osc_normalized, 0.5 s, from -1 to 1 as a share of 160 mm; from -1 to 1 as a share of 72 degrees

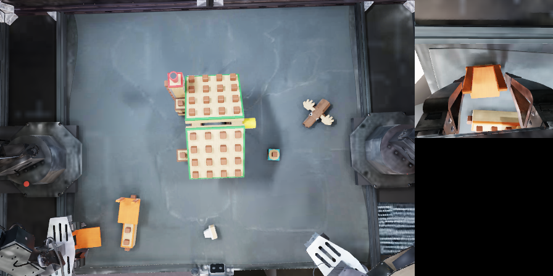R -227 -242 143, 0 0 -100, -71 -70 0, 57. L -215 363 24, 0 0 -100, 100 7 0, 61. Camera -8 15 856, 7 1 -100, -3 -100 -1

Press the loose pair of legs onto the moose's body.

[0.000, 0.000, 0.000, 0.000, 0.000, 0.000, -0.77, 0.001, 0.003, -0.003, 0.001, 0.004, -0.001, 0.35]
